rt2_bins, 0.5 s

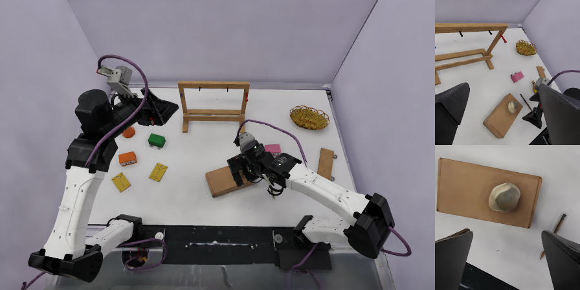R 215 -97 142, 49 29 -82, 50 -87 -1, 86. L 295 166 424, 79 -59 -15, -46 -74 48, 91. Camera -149 10 974, 50 0 -87, 1 -100 1

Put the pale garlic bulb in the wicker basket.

0 125 131 120 125 132 127 14 128 128 128 128 128 128 0
